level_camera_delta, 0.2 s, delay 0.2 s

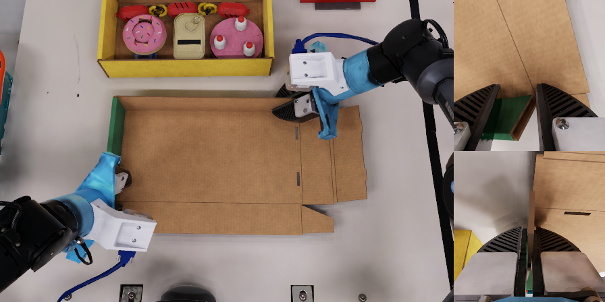R 93 667 269, -64 77 -3, 4 -1 -100, 4. L -185 656 108, 12 94 32, -37 34 -87, 34. Camera 834, -1 96 27, 100 1 0

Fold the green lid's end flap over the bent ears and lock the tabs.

R508503509500506499496 L502501501502501499493
